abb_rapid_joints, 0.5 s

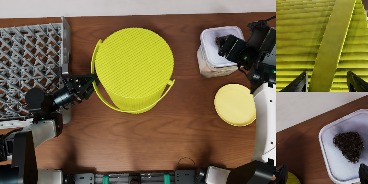R joints -17 87 75 -29 -22 11, 429 -332 274, 79 12 -60, -15 -91 -38, 79. L joints 5 95 26 72 67 -92, 339 125 216, 48 -88 2, -3 1 100, 45. Camera 66 -15 885, 32 -1 -95, -3 -100 0
T_ROB_R: MoveAbsJ [-17.4,86.5,75.4,-29.5,-21.7,11.0], vmax, fine, tool0;
T_ROB_R: g_MoveTo 79.3;
T_ROB_L: MoveAbsJ [4.7,94.6,25.7,71.7,66.9,-92.2], vmax, fine, tool0;
T_ROB_L: g_MoveTo 44.8;

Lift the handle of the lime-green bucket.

T_ROB_R: MoveAbsJ [-16.3,74.7,64.6,-19.4,-26.6,34.5], vmax, fine, tool0;
T_ROB_R: g_MoveTo 79.5;
T_ROB_L: MoveAbsJ [3.5,70.8,21.6,52.1,61.4,-94.0], vmax, fine, tool0;
T_ROB_L: g_MoveTo 45.4;
